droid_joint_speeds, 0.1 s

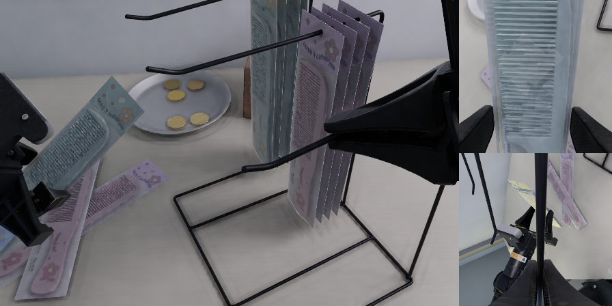R joints 7 51 -38 60 48 29, 197 -105 283, 43 78 -46, -43 -27 -86, 4. L joints -21 80 -31 26 6 7, 315 198 118, 64 -18 -74, -64 -66 -40, 60. Camera 5 -34 450, 72 3 -69, 0 -100 -4

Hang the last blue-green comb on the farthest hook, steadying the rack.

[0.00, 0.00, 0.00, 0.00, 0.00, 0.00, 1.00, 0.49, -0.09, 0.25, 2.14, -1.04, -1.95, 0.45]
